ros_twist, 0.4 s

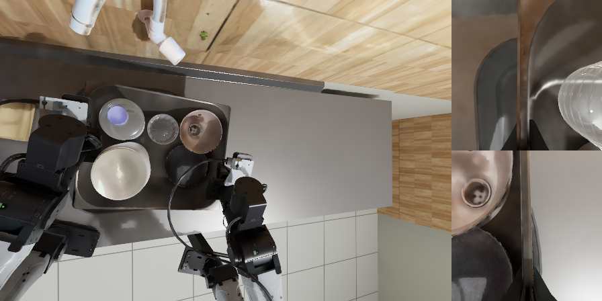R 313 -99 155, 57 19 -80, 23 -97 -6, 4. L 301 234 154, 56 10 -82, 24 -97 5, 4. Camera 290 100 719, 12 -33 -94, 31 -88 35

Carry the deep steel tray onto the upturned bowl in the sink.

right_twist: {linear: {x: 0.021, y: 0.081, z: -0.054}, angular: {x: -0.01, y: 0.00, z: 0.21}}
right_gripper: {position: 0.000}
left_twist: {linear: {x: -0.043, y: 0.071, z: -0.053}, angular: {x: 0.00, y: 0.00, z: 0.19}}
left_gripper: {position: 0.000}
